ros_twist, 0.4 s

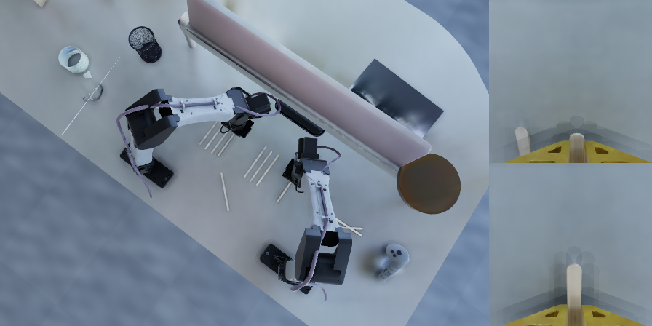R 276 -151 16, -2 -1 -100, 0 -100 1, 5. L 300 120 17, -2 1 -100, 0 -100 -1, 5. Camera 124 -43 964, 9 7 -99, 58 -81 -1

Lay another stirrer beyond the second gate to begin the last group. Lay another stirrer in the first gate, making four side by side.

right_twist: {linear: {x: 0.001, y: 0.003, z: 0.008}, angular: {x: 0.00, y: 0.00, z: -0.01}}
right_gripper: {position: 0.022}
left_twist: {linear: {x: 0.002, y: 0.002, z: 0.010}, angular: {x: -0.01, y: -0.01, z: 0.00}}
left_gripper: {position: 0.022}
